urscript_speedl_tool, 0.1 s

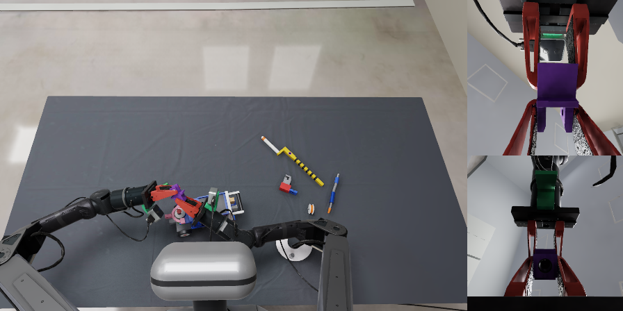R -146 920 307, -83 -31 47, -11 -73 -67, 28. L -162 898 334, 97 -21 10, 9 74 66, 28. Camera 1208, 2 89 45, 100 -2 0

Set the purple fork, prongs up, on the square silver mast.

speedl(in_tool([0.013, 0.011, 0.005, 0.00, 0.00, 0.00]), a=5) # right
rq_move(123) # right
speedl(in_tool([0.002, 0.001, 0.011, 0.00, 0.00, 0.00]), a=5) # left
rq_move(255) # left
